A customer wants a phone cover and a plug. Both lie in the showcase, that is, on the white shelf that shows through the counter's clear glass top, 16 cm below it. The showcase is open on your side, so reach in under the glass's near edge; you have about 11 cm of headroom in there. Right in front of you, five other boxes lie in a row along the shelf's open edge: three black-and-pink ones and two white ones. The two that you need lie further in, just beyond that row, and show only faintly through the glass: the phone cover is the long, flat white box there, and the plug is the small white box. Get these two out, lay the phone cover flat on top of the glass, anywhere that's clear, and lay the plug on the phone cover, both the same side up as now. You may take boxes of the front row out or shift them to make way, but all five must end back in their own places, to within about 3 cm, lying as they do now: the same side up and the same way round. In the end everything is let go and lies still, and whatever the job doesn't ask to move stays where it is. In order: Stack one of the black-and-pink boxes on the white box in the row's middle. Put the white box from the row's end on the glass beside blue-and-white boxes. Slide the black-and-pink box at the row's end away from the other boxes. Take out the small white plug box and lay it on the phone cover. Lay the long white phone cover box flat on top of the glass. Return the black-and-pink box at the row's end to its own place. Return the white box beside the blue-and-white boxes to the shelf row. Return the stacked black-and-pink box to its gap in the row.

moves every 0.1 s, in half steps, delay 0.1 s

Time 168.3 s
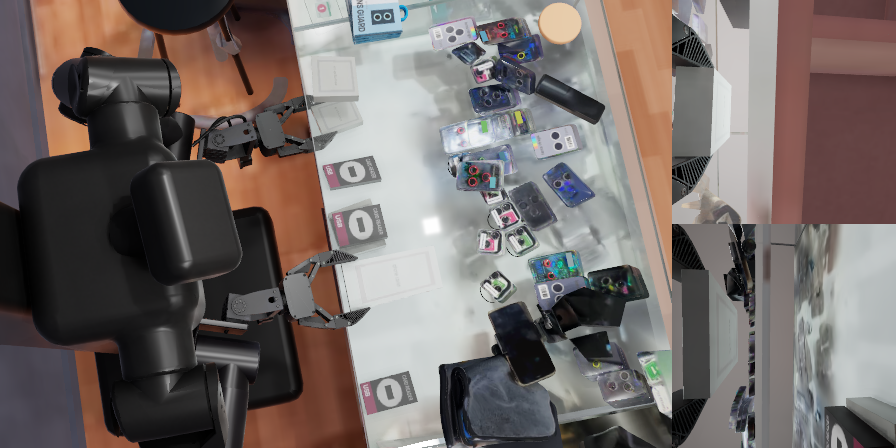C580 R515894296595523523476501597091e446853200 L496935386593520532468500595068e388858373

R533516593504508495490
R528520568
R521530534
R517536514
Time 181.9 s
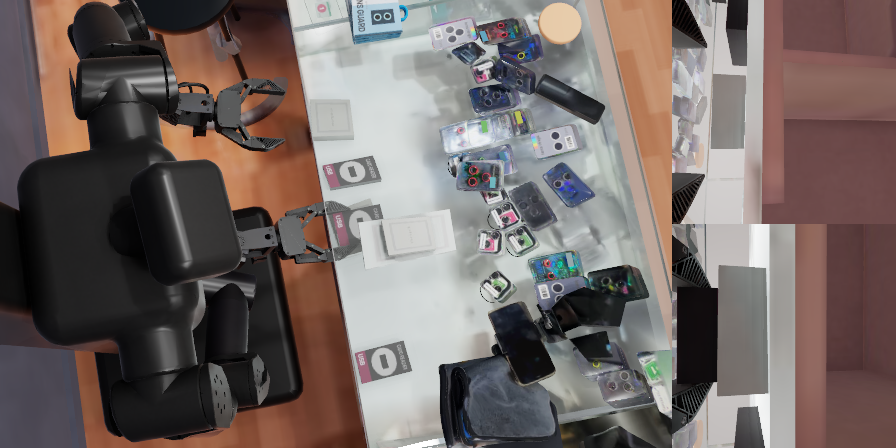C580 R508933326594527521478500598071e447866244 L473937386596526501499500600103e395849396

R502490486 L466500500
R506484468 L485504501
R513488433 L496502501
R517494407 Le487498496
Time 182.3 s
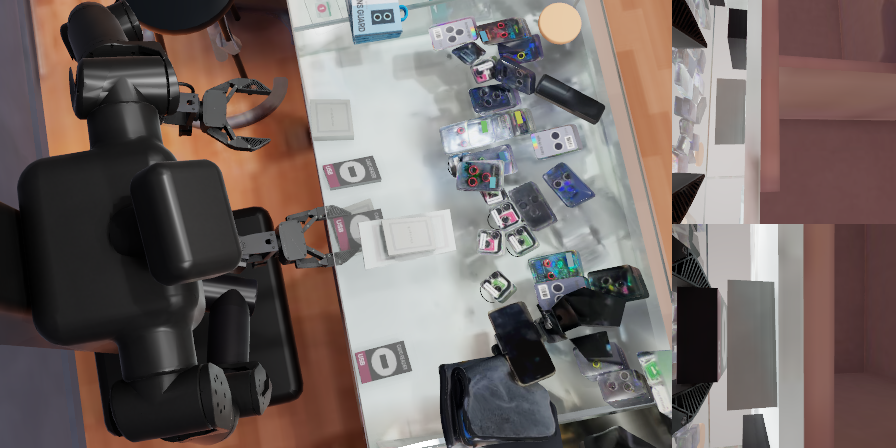C580 R509930320594527521478499598071e449865236 L468937386596527501500500600103e392848395

R522500385 Le487496496
R523498383 L494502500
R519502390 L494502498
R516508400 L497502497
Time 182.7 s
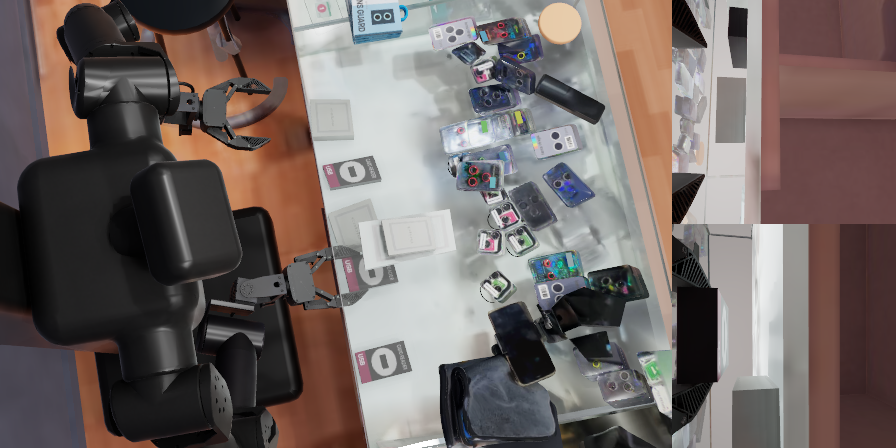C580 R514930300594527521478500598071e452863221 L468936387596527501499500600103e391848395

R507526433 L497502497
R502542461 L496502499
R499550485 L496502499
R497552495 L496502499
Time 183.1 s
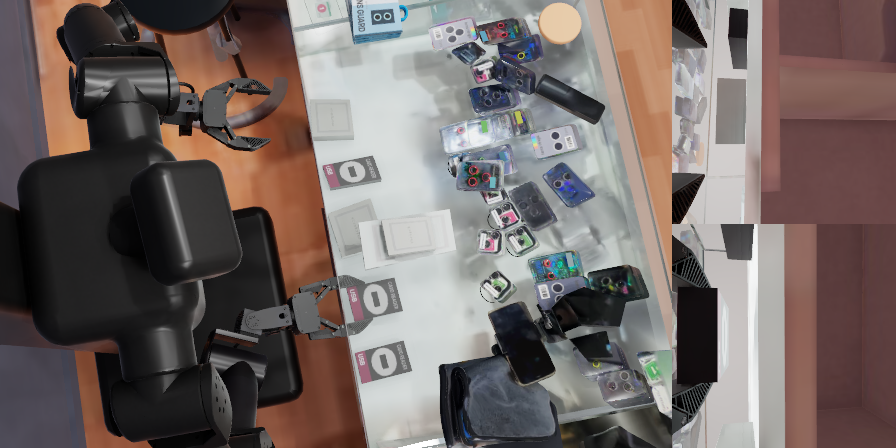C580 R515936288594527521478500598071e451861216 L468936386596527501499500600103e391848395

R497530501 L496502499
R496510499 L496502499
L498502499
L498502499
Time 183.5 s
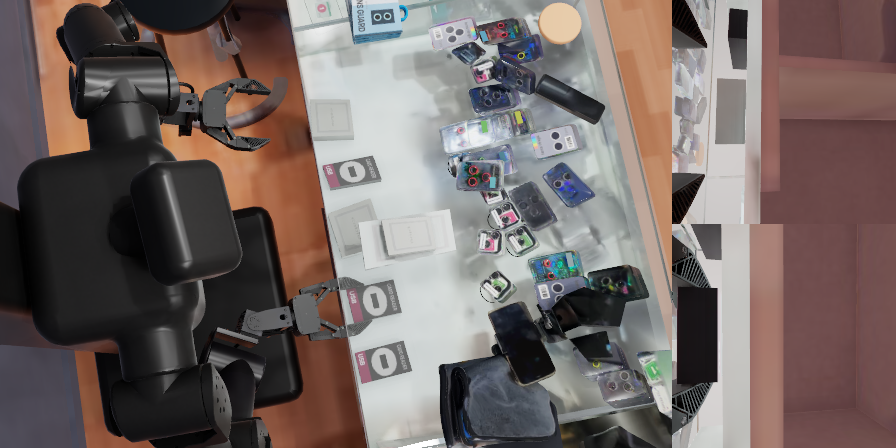C580 R515941287594527521478500598071e449863220 L467937386596527501499500600103e391848395

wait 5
R500500500500500500514
R500500500500500500513
R500500500500500500511
R500500500500500500505
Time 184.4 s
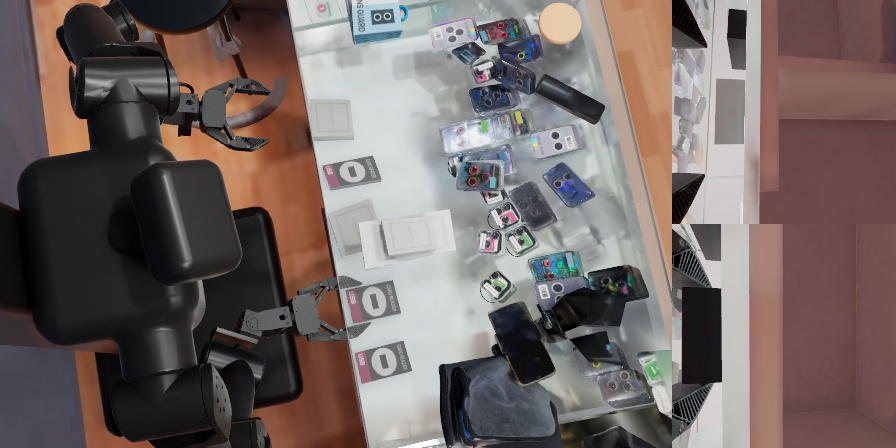C580 R515941287594527521478500598080e449863220 L467937386596527501499500600103e391848395

hold
hold
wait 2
R480498496500500500520
R459494491500500500520
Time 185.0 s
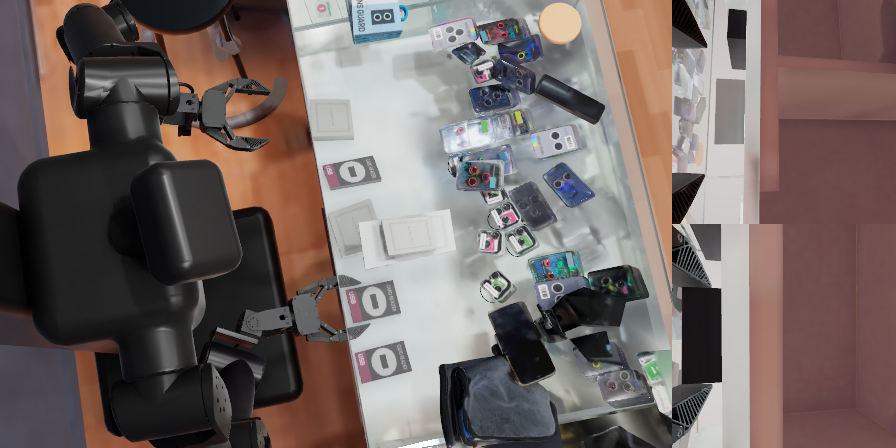C580 R515941287594527521478500598085e448863220 L467937386596527501499500600103e391848395

R430494484499500502515
R412492480499500502506
R404492479
R404492479
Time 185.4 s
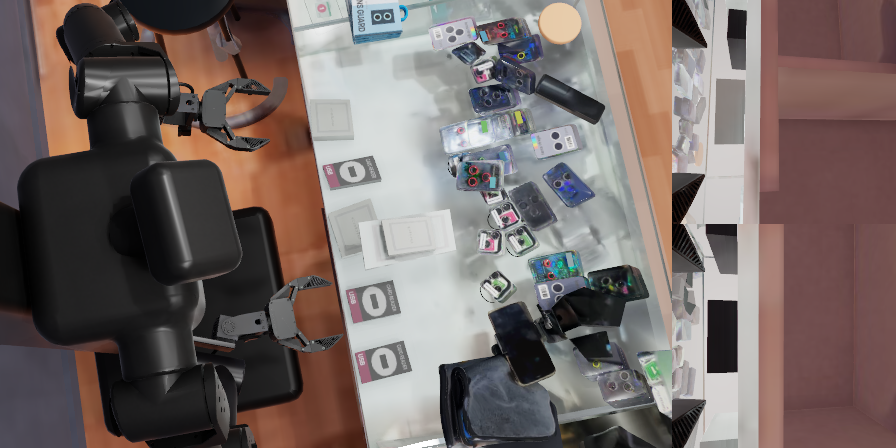C580 R501938284594526521479500598102e444862217 L467937386596527501499500600103e391848395

R425494484
R445496488
R473498493
R489502496
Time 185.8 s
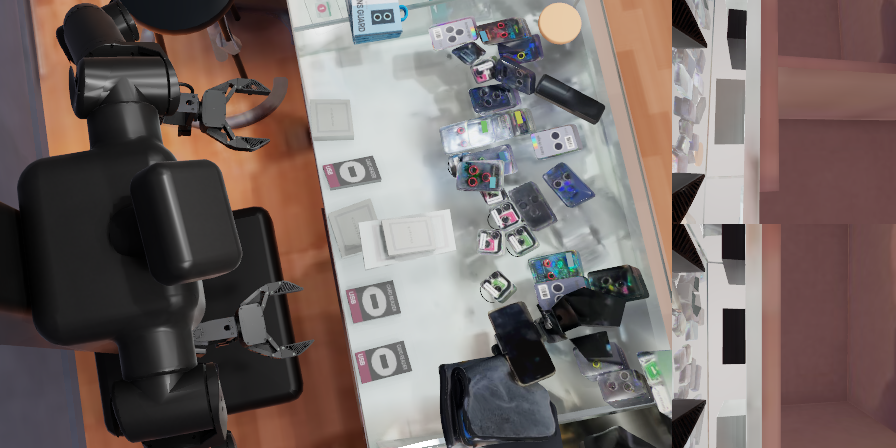C580 R488937282594527521478500598102e439861214 L467937386596527501499500600103e391848395

hold
hold
hold
hold
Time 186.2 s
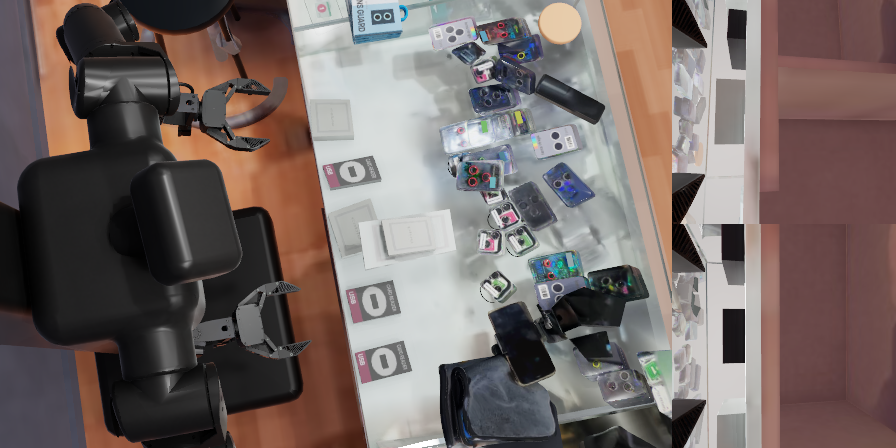C580 R488937281594527521478500598102e438861214 L467937386596527501499500600103e391848395

hold
hold
hold
hold
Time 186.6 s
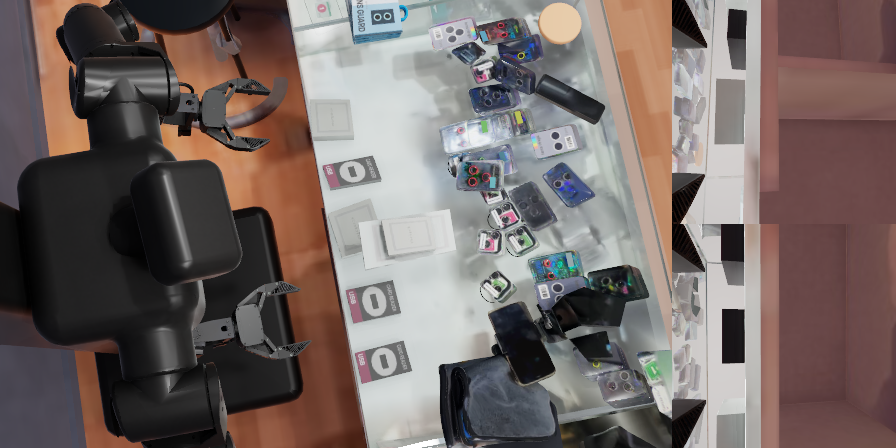C580 R487937281594527521478500598102e438861214 L467937386596527501499500600103e391848395

hold
hold
hold
hold
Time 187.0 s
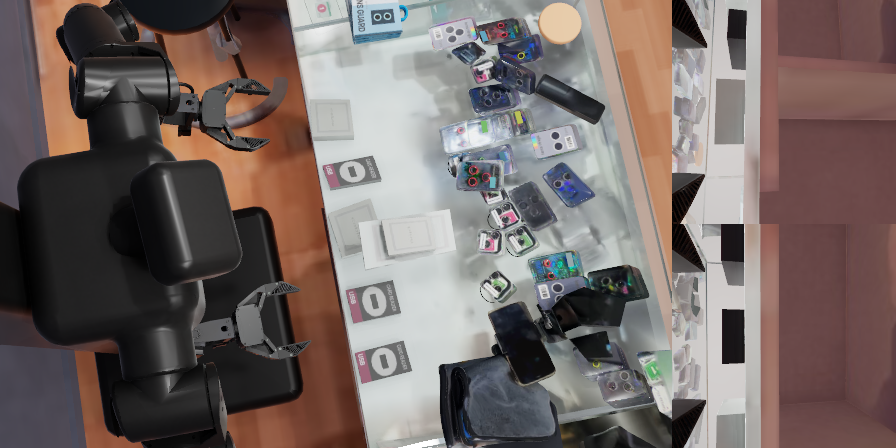C580 R487937281594527521478500598102e438861214 L467937386596527501499500600103e391848395

done
